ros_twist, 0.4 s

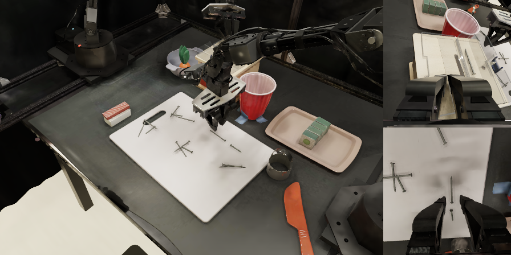R 3 -47 46, -1 4 -100, 100 -9 -1, 21. L 243 97 124, -42 -70 -58, -90 25 35, 0. Camera -473 -381 619, 52 47 -71, 67 -75 0

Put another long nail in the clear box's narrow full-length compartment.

right_twist: {linear: {x: 0.002, y: 0.001, z: -0.025}, angular: {x: 0.00, y: 0.00, z: 0.01}}
right_gripper: {position: 0.021}
left_twist: {linear: {x: 0.000, y: 0.000, z: 0.000}, angular: {x: 0.00, y: 0.00, z: 0.00}}
left_gripper: {position: 0.000}
